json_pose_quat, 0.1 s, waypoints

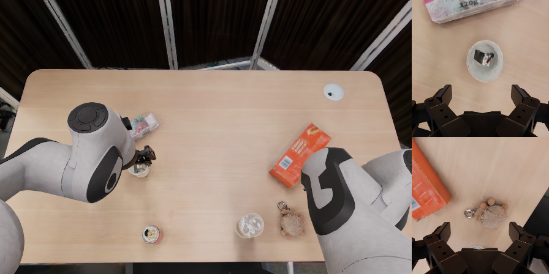R 267 -398 135, -5 17 -98, -96 -28 0, 85. L 405 110 138, -2 0 -100, 29 -96 0, 85. Camera 191 -74 890, 37 -4 -93, -7 -100 2
{"right": {"position": [0.267, -0.398, 0.135], "rotation": [0.054, -0.796, 0.599, 0.070], "gripper": 0.085}, "left": {"position": [0.405, 0.110, 0.138], "rotation": [0.000, -0.989, -0.147, 0.010], "gripper": 0.085}}

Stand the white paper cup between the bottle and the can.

{"right": {"position": [0.267, -0.397, 0.135], "rotation": [0.052, -0.793, 0.603, 0.067]}, "left": {"position": [0.437, 0.115, 0.118], "rotation": [-0.002, -0.984, -0.178, 0.000]}}
